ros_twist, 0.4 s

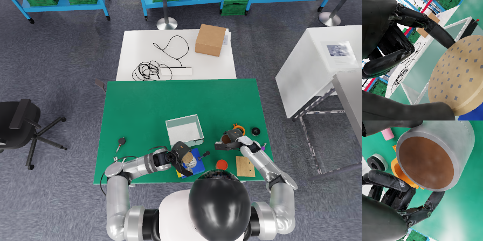R 441 -242 88, -2 9 -100, 99 16 0, 71, tips 36 116 131, 48 169 149, 30 99 79, 7 105 80, -18 110 73. L 320 39 182, 10 15 -98, -79 61 1, 63, tips 85 -115 113, 95 -163 139, 48 -91 76, 27 -99 79, 11 -103 74. Camera 51 53 1287, 42 0 -91, -4 -100 -2

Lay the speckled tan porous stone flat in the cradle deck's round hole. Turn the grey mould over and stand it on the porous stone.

right_twist: {linear: {x: 0.000, y: 0.001, z: 0.001}, angular: {x: 0.00, y: 0.00, z: 0.00}}
right_gripper: {position: 0.027}
right_thumb: {thumb_x: 0.000, thumb_y: 0.000, thumb_z: 0.000}
right_index: {index_x: 0.000, index_y: 0.000, index_z: 0.000}
right_middle: {middle_x: 0.000, middle_y: 0.000, middle_z: 0.000}
right_ring: {ring_x: 0.000, ring_y: 0.000, ring_z: 0.000}
right_little: {little_x: 0.000, little_y: 0.000, little_z: 0.000}
left_twist: {linear: {x: -0.013, y: -0.041, z: -0.147}, angular: {x: 0.15, y: -0.12, z: -0.24}}
left_gripper: {position: 0.020}
left_thumb: {thumb_x: 0.000, thumb_y: 0.000, thumb_z: 0.000}
left_index: {index_x: 0.000, index_y: 0.000, index_z: 0.000}
left_middle: {middle_x: 0.000, middle_y: 0.000, middle_z: 0.000}
left_ring: {ring_x: 0.000, ring_y: 0.000, ring_z: 0.000}
left_little: {little_x: 0.000, little_y: 0.000, little_z: 0.000}
